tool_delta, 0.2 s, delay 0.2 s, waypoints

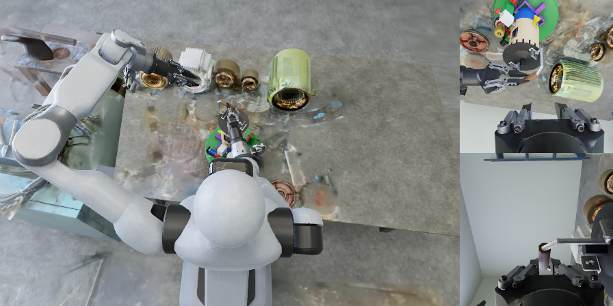R 3 923 699, -22 0 97, 1 100 0, 18. L -117 791 712, 74 65 19, -27 2 96, 37. Camera 1291, 1 89 46, 100 -1 0

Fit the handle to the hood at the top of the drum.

R502500497500499501482 L500500500500500500501
